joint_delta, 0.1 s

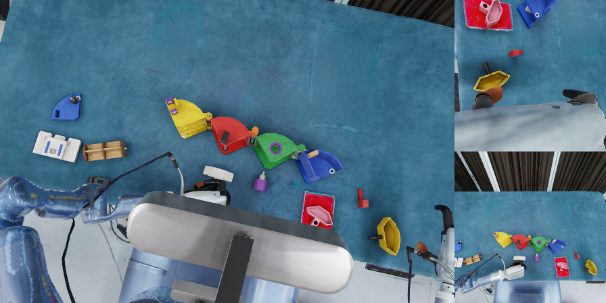R joints -5 -59 14 -100 -89 78 -5, 314 -428 208, 45 29 -85, 89 -3 46, 82, tips 0 84 130, -8 154 136, -13 79 74, -29 85 66, -47 88 59. L joints -44 -95 1 -77 120 52 60, 315 52 51, 57 -4 -82, -8 -100 -1, 27, tips -2 101 113, 15 128 134, 23 76 92, 36 81 76, 55 87 71. Camera 216 -5 1103, 18 4 -98, 23 -97 0

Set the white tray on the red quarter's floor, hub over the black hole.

R500500500500500500500507t500501499i500500500l500500500 L498487504525505509489507t500500500i500499500
